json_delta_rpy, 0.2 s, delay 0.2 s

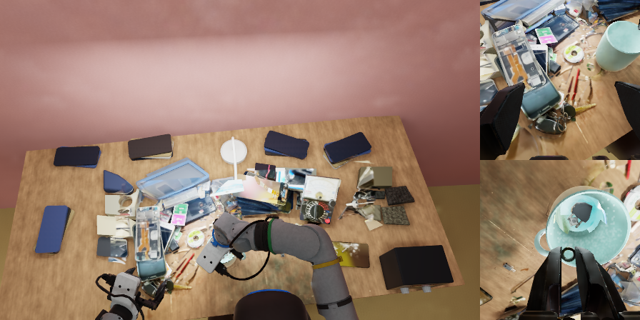R 237 75 116, -5 2 -100, 67 74 -2, 11. L 164 269 176, 75 -33 -57, -39 -92 3, 82. Camera 35 49 1030, 45 -2 -89, -6 -100 -1

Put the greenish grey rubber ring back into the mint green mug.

{"right": {"position": {"x": 0.4, "y": 0.2, "z": -26.8}, "grip": 0.00}}
